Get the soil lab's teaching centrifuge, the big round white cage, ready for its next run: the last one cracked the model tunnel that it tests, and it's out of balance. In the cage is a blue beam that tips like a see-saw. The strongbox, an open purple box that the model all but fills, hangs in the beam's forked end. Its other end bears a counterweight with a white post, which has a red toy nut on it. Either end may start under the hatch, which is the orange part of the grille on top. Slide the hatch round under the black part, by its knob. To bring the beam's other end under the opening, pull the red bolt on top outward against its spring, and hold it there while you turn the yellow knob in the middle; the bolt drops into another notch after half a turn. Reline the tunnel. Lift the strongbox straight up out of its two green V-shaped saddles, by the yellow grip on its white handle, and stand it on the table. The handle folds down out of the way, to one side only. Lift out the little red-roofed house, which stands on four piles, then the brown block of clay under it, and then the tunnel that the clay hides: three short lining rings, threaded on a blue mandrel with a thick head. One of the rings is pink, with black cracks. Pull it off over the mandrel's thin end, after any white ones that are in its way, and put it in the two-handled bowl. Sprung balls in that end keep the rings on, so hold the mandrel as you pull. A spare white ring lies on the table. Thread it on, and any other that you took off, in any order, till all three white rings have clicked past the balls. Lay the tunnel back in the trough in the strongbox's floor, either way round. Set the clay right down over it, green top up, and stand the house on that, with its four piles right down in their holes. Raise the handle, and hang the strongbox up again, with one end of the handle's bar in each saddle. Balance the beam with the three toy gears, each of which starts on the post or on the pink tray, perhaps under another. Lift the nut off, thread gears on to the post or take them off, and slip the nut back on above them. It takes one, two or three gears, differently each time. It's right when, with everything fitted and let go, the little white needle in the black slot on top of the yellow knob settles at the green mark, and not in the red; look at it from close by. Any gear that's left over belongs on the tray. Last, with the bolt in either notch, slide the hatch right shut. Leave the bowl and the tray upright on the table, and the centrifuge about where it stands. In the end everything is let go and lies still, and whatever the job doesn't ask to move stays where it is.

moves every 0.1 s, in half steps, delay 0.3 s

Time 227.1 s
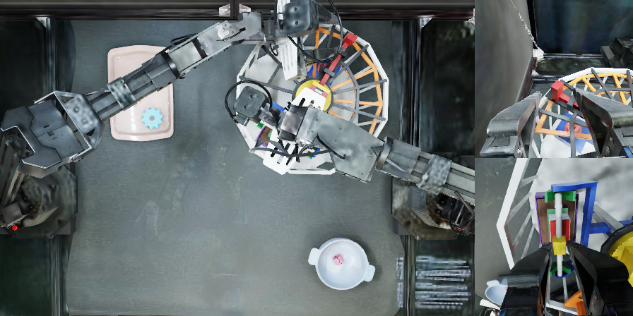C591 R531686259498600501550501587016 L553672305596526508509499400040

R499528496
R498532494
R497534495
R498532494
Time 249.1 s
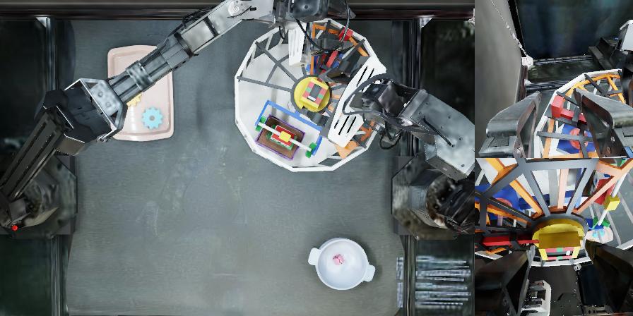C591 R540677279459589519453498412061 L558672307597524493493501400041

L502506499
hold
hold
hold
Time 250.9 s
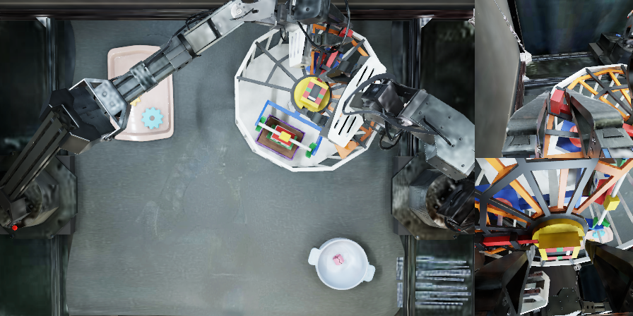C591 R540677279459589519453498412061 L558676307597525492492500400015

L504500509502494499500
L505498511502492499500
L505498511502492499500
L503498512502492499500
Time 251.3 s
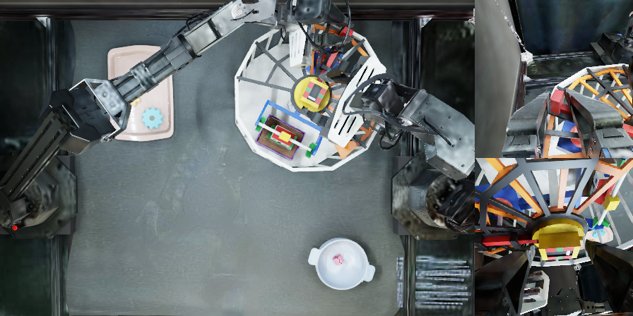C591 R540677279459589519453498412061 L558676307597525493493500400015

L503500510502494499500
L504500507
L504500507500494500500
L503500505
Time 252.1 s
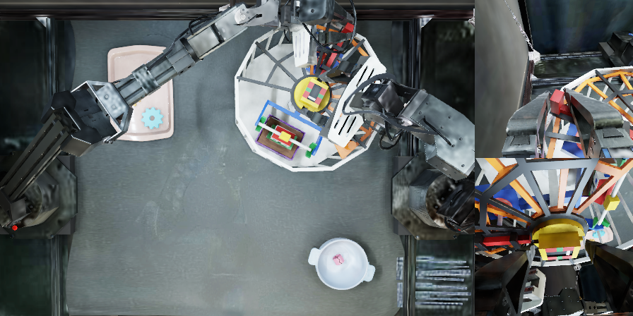C591 R540677279459589519453498412061 L560676309597526500499502400015

hold
R500498500501500502480
R502500499500500500480
R501500498500500500489
R499500498500500500495
R499500498498500501495
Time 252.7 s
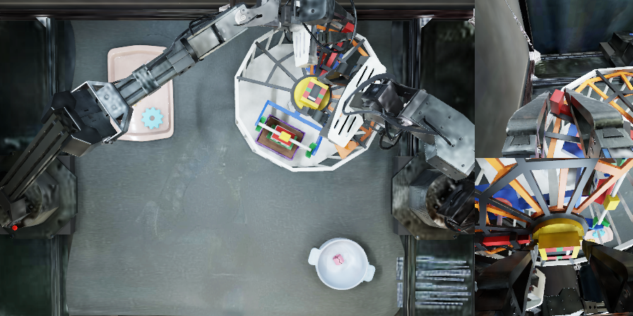C591 R540677279459589519453498412050 L560676309597526500500503400015

R499500498500500500495
R501500498500500500505
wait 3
R499500498500488500500
R500500500500476500500
R498498499498466501500
R498498501498464501500
R496498501498478501500
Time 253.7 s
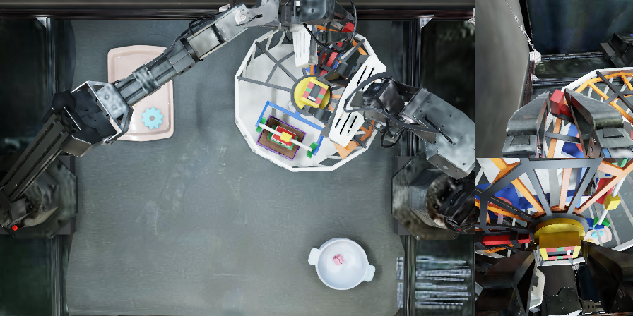C591 R540677279459589519454498411046 L560676309597526501500502400015

R496498501498492501500
R496498501
R496498501
R496498501
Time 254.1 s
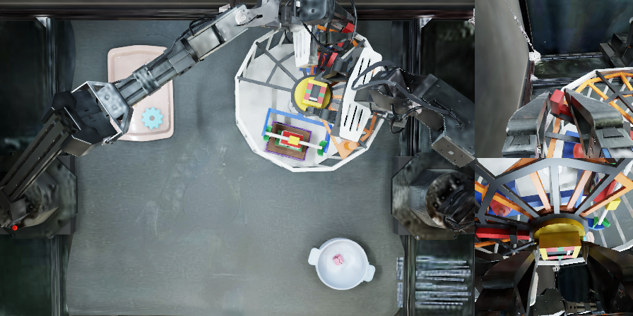C591 R540676278455589511473498404046 L560676309597526501500502400015

R496498501
R496498499
R496498501
R496498501
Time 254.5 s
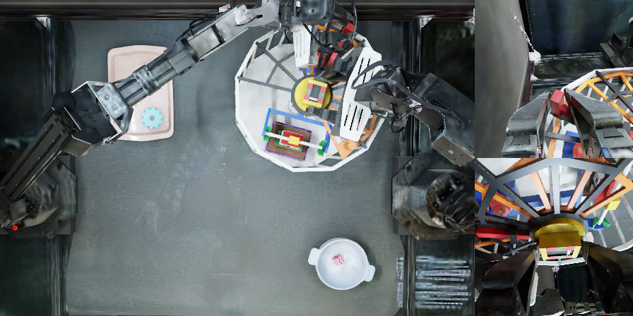C591 R540676278456589510474498404046 L560676309597526501500502400015

hold
hold
hold
hold
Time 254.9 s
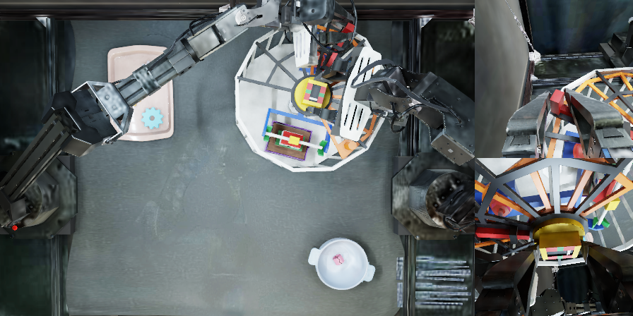C591 R540676278456589510474497403046 L560676309597526501500502400015

R498500501501494502500 L499498502500500500525
R498498501501490502500 L499500502500500500525
R498500499500488500500 L499500502500500500516
R498498501500488500500 L499504498
R498498501500486500500 L504490491
R498498501500486500500 L505476488
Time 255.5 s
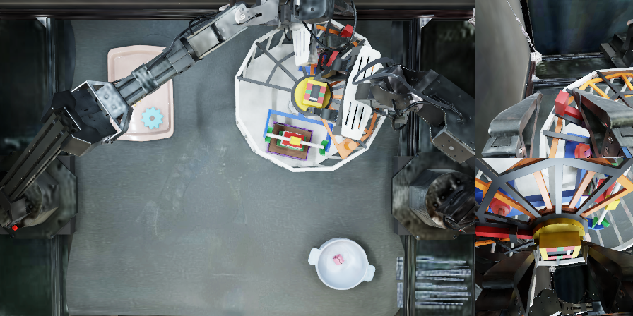C591 R540676278455589508478497403046 L560675310597525501501502400038

R498500499500488500500 L497450495501502498500
R498498499501488502500 L491432496
R498498499501490502500 L489428497503502497500
R498498499499490490500 L460436506503500503500
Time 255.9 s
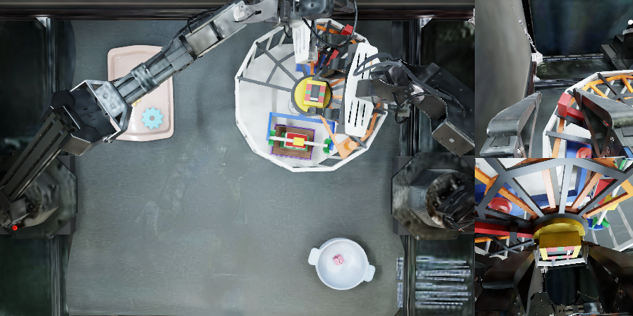C591 R540676278455589504486497401046 L559673311597526501501502400040

R498498499501488479500 L434450509501498510500
R498498501501492481500 L444466508500496508500
R498498501504492482500 L438480510501496510500
R500500500503490479500 L432496501500498516500
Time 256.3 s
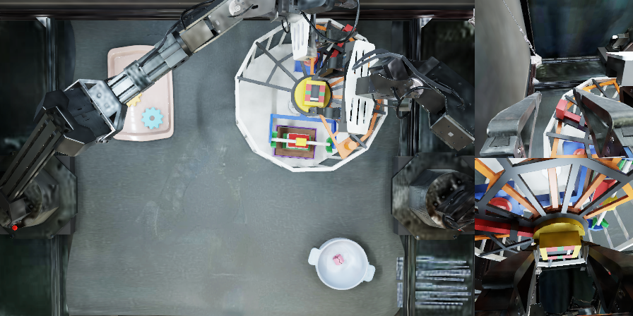C591 R540676278457591501492497400046 L556666311596528500500501400040

R500500500503490479500 L430494500500498516500
R502500499503490479500 L422496502498496517500
R502500501503490479500 L417502499497496519500
R502500501503490479500 L422504495497496519500
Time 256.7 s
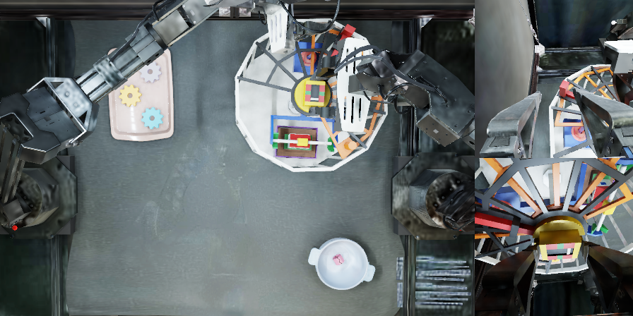C591 R540676278468595499496497400046 L545665313594535502502501400040

R502500501503490479500 L422510487497496521500
R502500501502490477500 L417516484497494521500
R502498501502490477500 L412516488499492521500
R503498503503492479500 L419524474498494523500
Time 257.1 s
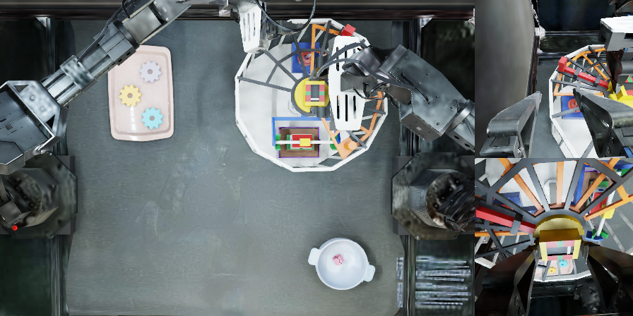C591 R540677278480598497501497400046 L532666312589546503503499400040

R504500501503492479500 L424530464496496524500
R505500503504490476500 L425532460496496524500
R504500501504492484500 L449526472498498517500
R504500501504480491500 L448526474498496517500
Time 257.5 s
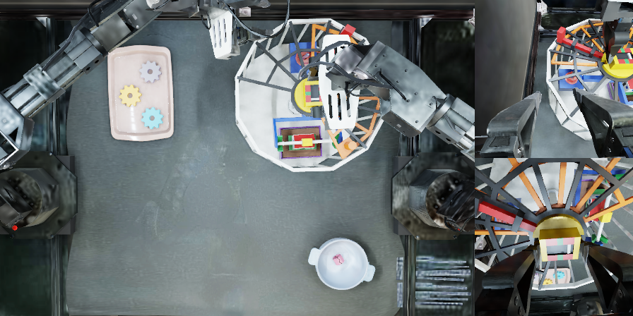C591 R540677278493600496506496400046 L517668309582557506508499400040

R502498501503466495500 L439532471497496519500
R504500501503458497500 L427536465496496524500
R504500501503472497500 L448528476498498517500
R505498503504458499500 L449534478496496518500
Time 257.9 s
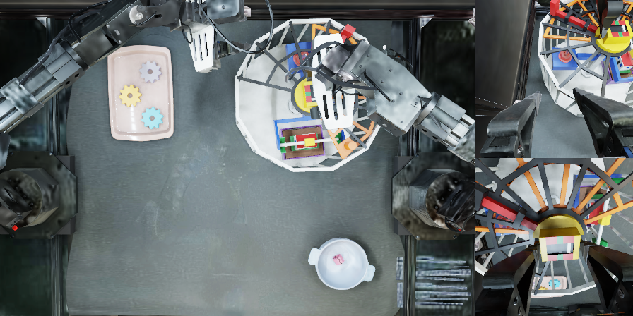C591 R540677278500600496514496401047 L507672305575566507510499401040

R502498501504438499500 L438542477495496522500
R503498503504424499500 L427548474494496526500
R503498503504450499500 L448538483496496518500
R503500503502450499500 L448544491496496518500
